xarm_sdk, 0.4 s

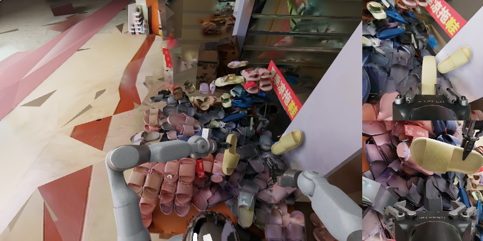R 429 -354 402, 62 27 -73, 75 6 66, 101. L 562 -201 422, 45 -71 -54, -49 -70 52, 26. Camera -59 70 1263, 69 2 -72, 5 -100 1
right.set_servo_cartesian([428.6, -353.7, 402.4, 137.8, -9.4, 103.4])
right.set_gripper_position(847)
left.set_servo_cartesian([562.3, -200.9, 421.6, 136.2, -41.6, -2.3])
left.set_gripper_position(220)

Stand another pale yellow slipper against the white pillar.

right.set_servo_cartesian([429.9, -353.6, 404.2, 137.7, -9.7, 104.0])
right.set_gripper_position(848)
left.set_servo_cartesian([560.4, -274.1, 387.0, 126.3, -36.6, 14.5])
left.set_gripper_position(0)
